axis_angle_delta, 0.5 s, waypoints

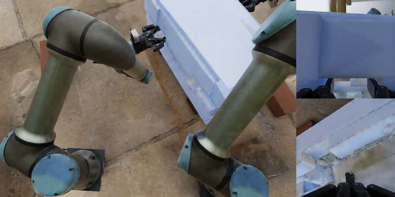R 725 -343 298, -16 74 -65, -97 -1 22, 0. L 631 -42 261, 46 -88 9, -88 -47 0, 58. Camera 75 0 925, 31 3 -95, 5 -100 -2

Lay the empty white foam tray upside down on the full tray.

right position: -0.7 -1.3 -1.2; rotation: 0.22 0.73 0.64 0.3; gripper: 0.0
left position: -0.5 -1.5 -1.2; rotation: -0.41 0.77 -0.50 0.1; gripper: 8.7
